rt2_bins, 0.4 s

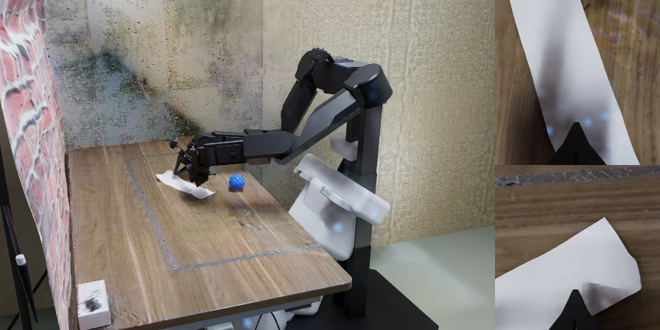R 586 -280 35, 67 -3 -74, -5 -100 0, 0. L 541 -114 40, 6 -49 -87, -99 -13 0, 0. Camera 997 1682 791, -33 -88 -34, -94 35 0

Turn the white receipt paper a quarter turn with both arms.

0 131 128 115 128 128 128 255 128 125 115 128 128 128 255
